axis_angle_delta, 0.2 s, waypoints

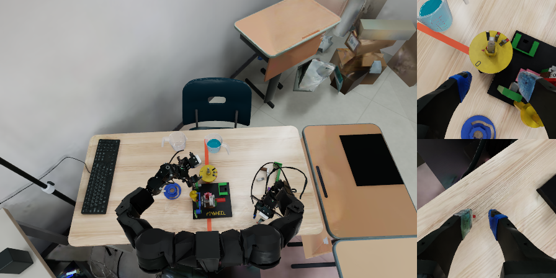R 163 -222 49, -48 47 -74, 61 78 10, 19. L 364 42 156, 29 -58 -76, -90 -45 0, 55. Camera -87 -10 1242, 50 0 -87, -3 -100 -2

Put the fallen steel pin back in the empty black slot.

right position: 0.2 -2.9 0.0; rotation: -1.00 0.10 -0.01 6.3; gripper: 2.0
left rotation: 0.59 -0.53 -0.62 0.1; gripper: 5.6
